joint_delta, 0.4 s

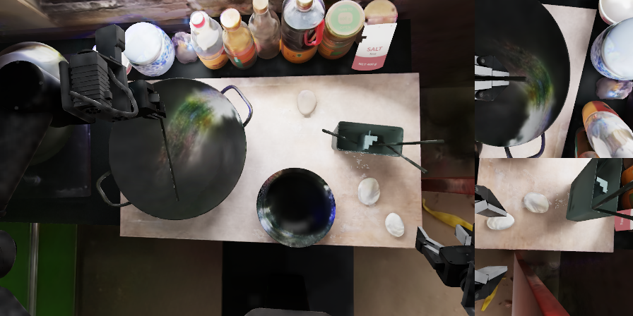R joints 71 -31 -30 -155 -57 55 -21, 162 -311 143, 46 4 -88, 9 -100 0, 68. L joints -56 59 -65 -86 158 56 75, 416 288 196, -4 -14 -99, 19 -97 13, 6. Camera 280 12 871, 5 14 -99, 1 -99 -14

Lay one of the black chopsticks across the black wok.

R500500500500500500500499 L503464476629483560481494
